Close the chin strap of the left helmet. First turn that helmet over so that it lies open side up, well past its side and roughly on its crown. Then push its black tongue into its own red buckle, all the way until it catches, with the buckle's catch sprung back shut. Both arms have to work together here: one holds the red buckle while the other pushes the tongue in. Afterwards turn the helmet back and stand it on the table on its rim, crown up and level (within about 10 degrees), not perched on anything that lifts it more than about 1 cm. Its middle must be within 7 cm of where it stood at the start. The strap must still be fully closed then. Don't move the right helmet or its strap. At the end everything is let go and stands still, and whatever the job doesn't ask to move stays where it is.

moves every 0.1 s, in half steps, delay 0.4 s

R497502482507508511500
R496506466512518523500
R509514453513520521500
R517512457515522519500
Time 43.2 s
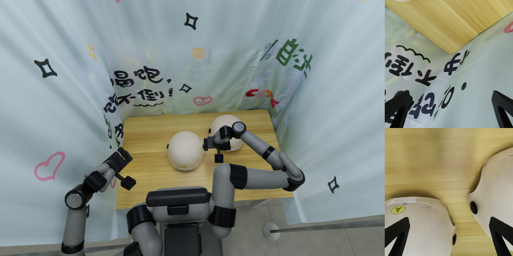C562 R529766358499600498400499497089e594697300 L422706324493582556427534441089e407705219

R502492474524524524500e473416424
R502488476526524526500e473434420
R502492474524524526500e477452424
R508494476522524524500
R508500476520522523500
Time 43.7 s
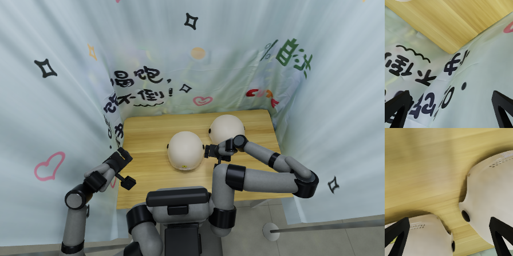C562 R526769347479598507403478512089e592677290 L422706324493582556427534441089e407705219

R506504466518522523500
R502504464518522523500
R502504464518522523500
R500506464516520525500
R497512460514520525500
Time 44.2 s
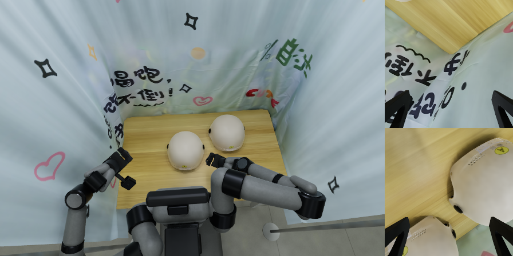C562 R525768338460586531416452525089e587667274 L422706324493582556427534441089e407705219

R488522473514522523500e515536519
R471528484514520525500e527562550
R449524507516516527500
R441526512516516527500
R434538500512516529500
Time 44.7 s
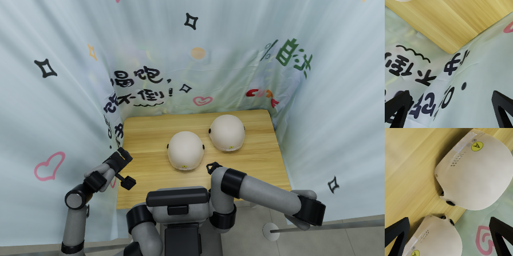C562 R524770329450567555438428532089e586670272 L422706324493582556427534441089e407705219

R436540498512518529500
R440534500512516527500
R451532491508518527500e508642474
R455534481502516524500e498628464
R469526480499510516500e496582472
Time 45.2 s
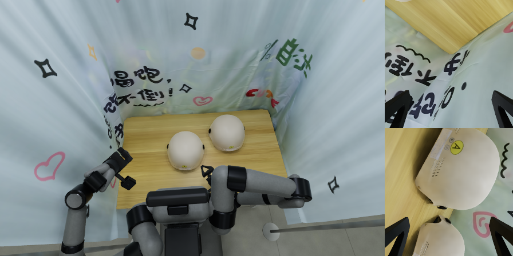C562 R511775333448545572461412527089e591694287 L422706324493582556427534441089e407705219

R475518486499508512500
R482510499505506508500
R480508501505506508500
R482510493501506508500
R484506499504504506500
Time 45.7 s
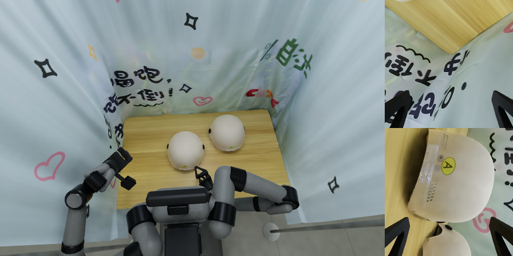C562 R504780333450534580477406525089e592718285 L422706324493582556427534441089e407705219

R488508499504504506500
R490508499504502504500
R488508495502502504500
R484506495502502506500
R490508495
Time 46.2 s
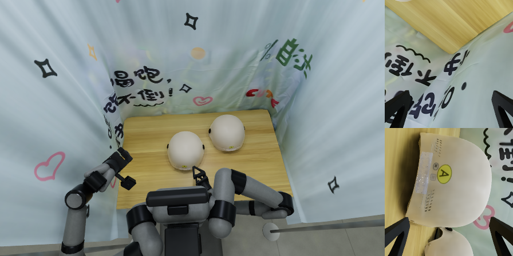C562 R500781334453527584484404522089e590727280 L422706324493582556427534441089e407705219

R494506494
R496504494
R496502496
R496502496
R496502496
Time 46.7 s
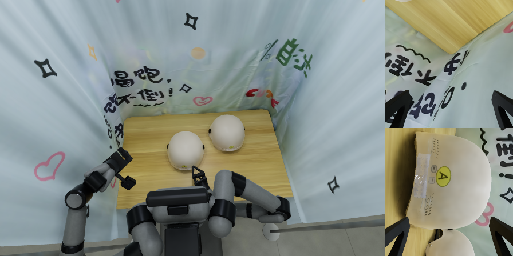C562 R499782334454524586488403521089e589732277 L422706324493582556427534441089e407705219

R496502498
hold
hold
hold
hold
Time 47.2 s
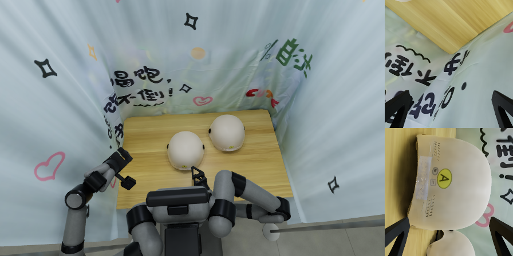C562 R498782334454524585488403521089e588732277 L422706324493582556427534441089e407705219

hold
R487514513504500502500
R476528526508500503500
R470532534508500505500
R468532532508502507500
R469520542508502507500e465552484
R469508548506502506500
R478498533506500506500
R487496521506500504500
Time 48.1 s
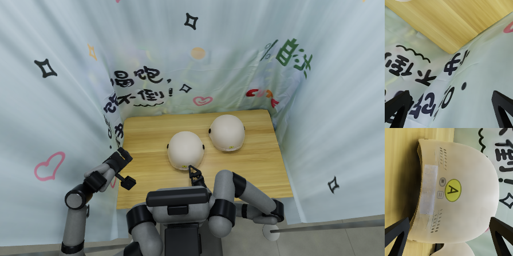C562 R493788340452518586490402514089e584741275 L422706324493582556427534441089e407705219

R495496518508500503500e487516483
R495496518508500503500e486520477
R498486506508502507500
R496474496509500509500
R500462498515500511500
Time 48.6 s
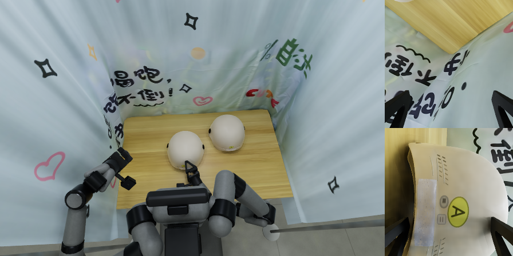C562 R488788347452511587494401509089e578748273 L422706324493582556427534441089e407705219

R502456500517502511500e460524403
R498448500513504513491
R498440506511504513491
R499426520513504509477
R504420528516506507482e509498523
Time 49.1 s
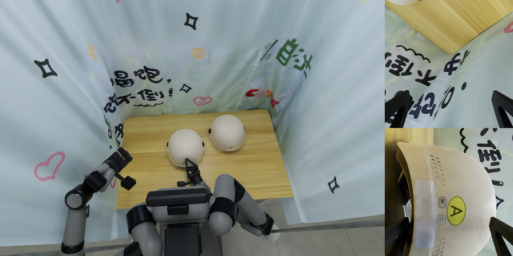C562 R489783349451498587498400496089e574752263 L422706324493582556427534441089e407705219

R504424536514506507492e506502530
R505428544514506507500
R507436549514508507483
R505438550514508507482
R504444552514508505480
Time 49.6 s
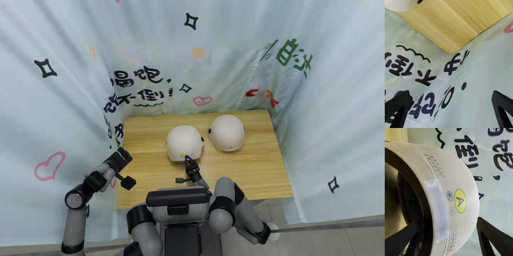C562 R488769352454487588505401488061e570755257 L422706324493582556427534441089e407705219

R504448552514506505490
R503462542512504505495
R500478530508502503500
R501486520
R501488516502500502500
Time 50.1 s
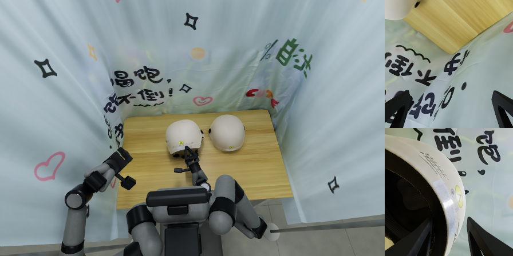C562 R489757363460477589508403478033e568758262 L422706324493582556427534441089e407705219

R501488514
R501490510502500502500
R501496508510500505493e480512497
R500500506515500509493e429536453
R500504504510502507470
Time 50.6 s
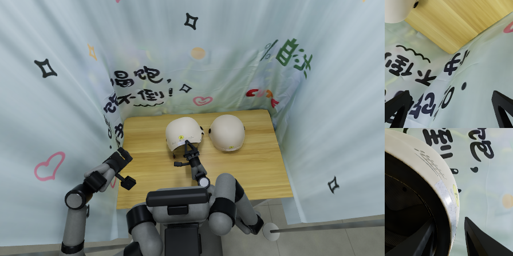C562 R489754368461473588509404475033e565760265 L422706324493582556427534441089e407705219

R500506500502504506474
R500500500502500502482
R500498500500500502482
R500498500500500502482e504500504
Re508498507
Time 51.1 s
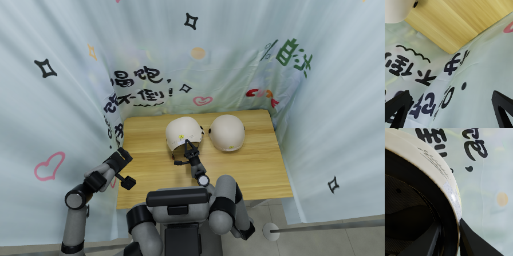C562 R489754369462466586512406468019e556765260 L422706324493582556427534441089e407705219

hold
hold
hold
hold
hold
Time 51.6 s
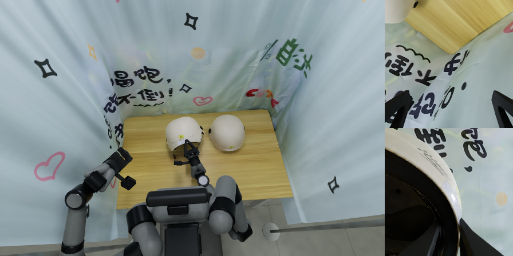C562 R489754369462465586512406467019e554765259 L422706324493582556427534441089e407705219

R497474516488492493490
R492448530477482486490
R490434533473478482490
R490428531477478482490
R495418538480474475490e660264739
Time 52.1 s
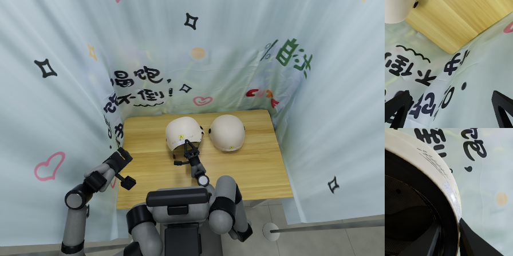C562 R489754370461467586512406469019e557763262 L422706324493582556427534441089e407705219

R508404553480476473490e603242695
R510388557482476473490e565250639
R506378557482476475490e538272589
R502390552480478477490e519322549
R491408542479480483490e504380524
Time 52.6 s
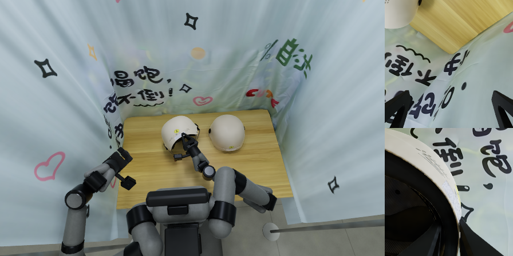C562 R484746376441498581505400501019e582736291 L422706324493582556427534441089e407705219

R488450531475488490490
R488478527470492494490
R486486527470494496490
R484480527472492496490e482462525
R481478515483490491490e482458523
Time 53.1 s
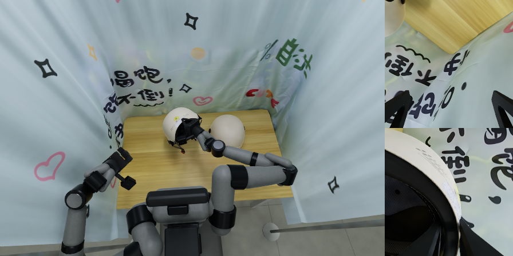C562 R485730386432526569488404524019e589701307 L422706324493582556427534441089e407705219

R476476504495488486490
R473484488511486481490
R470498472522484477490
R470500464528484476490
R466494462528482476490e483468507
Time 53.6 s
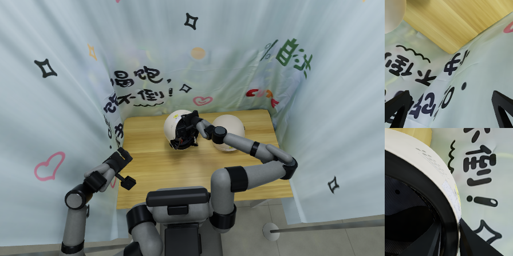C562 R483732391433551555476416549019e586693311 L422706324493582556427534441089e407705219

R468490466530482476490e481460509
R470486472532484476490
R473484480534486476490
R468492468530484474490
R464494464528482476490e473470516
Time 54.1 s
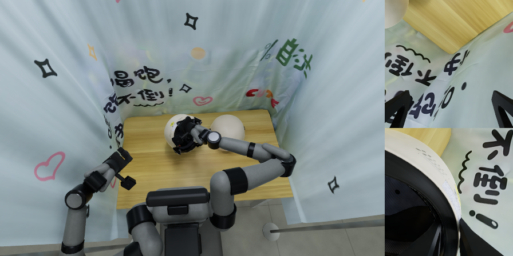C562 R477738381438558553451419531019e583690313 L422706324493582556427534441089e407705219

R466490468530482476490e469464516
R467488478530484476490
R473490486526490476490
R478502495505500478490
R480506505491508479490
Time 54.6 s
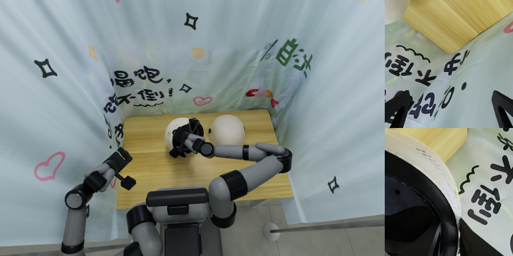C562 R472742371445561557430429507019e578685316 L422706324493582556427534441089e407705219

R481506517485512481490e453482537
R481508517483514481490e449482539
R479506515481514479490
R477506514481514481490
R479512513481516481490
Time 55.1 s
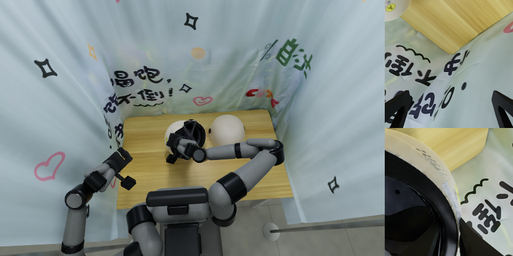C562 R469748368460573556416447510019e570681322 L422706324493582556427534441089e407705219

R481516513479516479490
R483516513477516482490
R485516515477516486490
R495522516475520488490
R501524518475522488490
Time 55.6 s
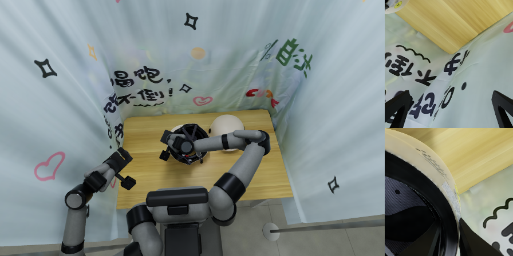C562 R468754370485589542410470532019e559682331 L422706324493582556427534441089e407705219

R501524520475522490490
R501522520472522492490
R501524518472522492490
R503526516473520490490
R501526514472520492490
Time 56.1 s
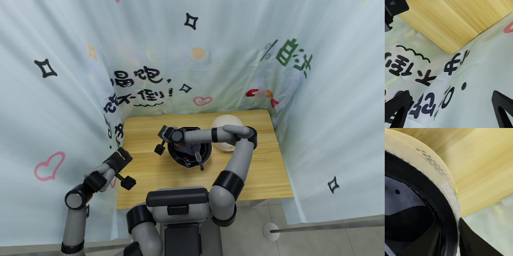C562 R469762374503598522416491554019e550687337 L422706324493582556427534441089e407705219

R501524514470522492490e455508513
R503524510478516499490e472500506
R508516507488510503490
R504508504494504506490
R506510502495502508490
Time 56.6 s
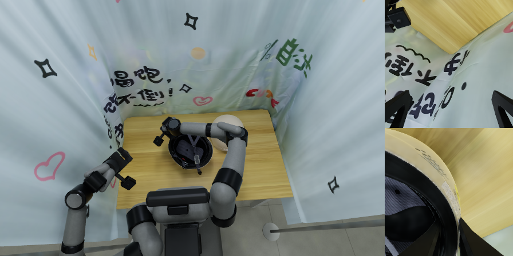C562 R472769378513599497428511569019e544692340 L422706324493582556427534441089e407705219

R508508505497500510490e512494497
R506506504497500510490e512490495
R504500506500498506490
R502502504500498506490
R504506504500500506490
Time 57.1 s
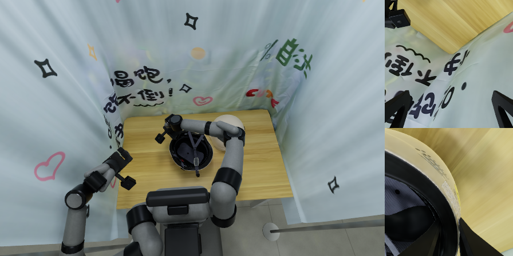C562 R474775379509599486433516572019e542693341 L422706324493582556427534441089e407705219

R504510504500500506490
R504512502499500508490
R502514500497500508490
R502512500
R500510496e498498500
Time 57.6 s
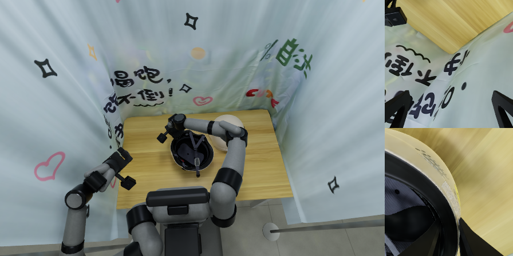C562 R475775379505599485432515572019e545693340 L422706324493582556427534441089e407705219

R500510496e496496500
R500510496
R502510494
R502510496
R502510494
